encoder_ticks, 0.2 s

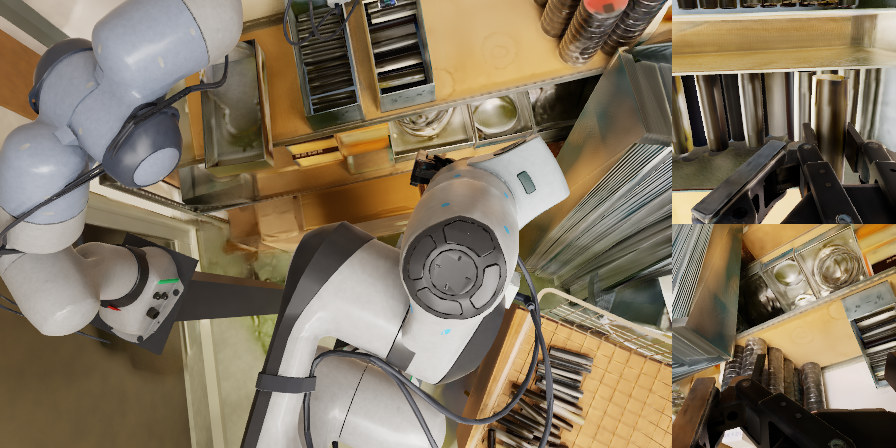R joints -1 -62 -9 -159 -5 126 -6, 352 -332 873, 47 1 -88, -3 100 -1, 87. L joints -31 47 6 -66 5 121 32, 721 -52 640, 18 8 -98, 86 48 19, 26. Camera 162 -320 1505, 9 22 -97, 35 -92 -17
2039,1340,1951,237,1990,3481,1977,87,1698,2585,2113,1297,2100,3424,2409,26

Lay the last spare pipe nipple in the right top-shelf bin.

2039,1340,1951,237,1990,3481,1977,88,1686,2618,2131,1369,2122,3382,2390,0
